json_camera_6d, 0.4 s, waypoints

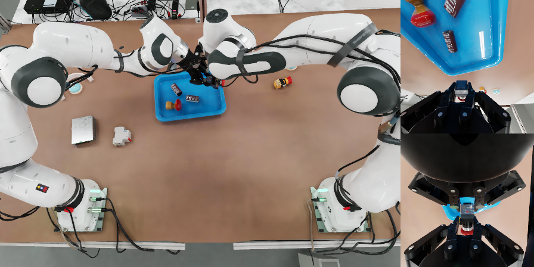R 73 -224 1051, 6 38 92, 24 -90 36, 39. L 35 -235 1059, 63 43 65, 25 -90 36, 37. Camera 1029, -6 -38 -92
{"right": {"position": [0.073, -0.224, 1.051], "rotation": [-0.968, -0.199, 0.151, 0.241, -0.901, 0.360], "gripper": 0.039}, "left": {"position": [0.035, -0.235, 1.059], "rotation": [-0.737, 0.066, 0.673, 0.246, -0.901, 0.358], "gripper": 0.037}}

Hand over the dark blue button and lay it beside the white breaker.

{"right": {"position": [0.072, -0.223, 1.050], "rotation": [-0.969, -0.200, 0.147, 0.241, -0.898, 0.367], "gripper": 0.069}, "left": {"position": [0.034, -0.235, 1.059], "rotation": [-0.738, 0.066, 0.672, 0.244, -0.901, 0.357], "gripper": 0.000}}
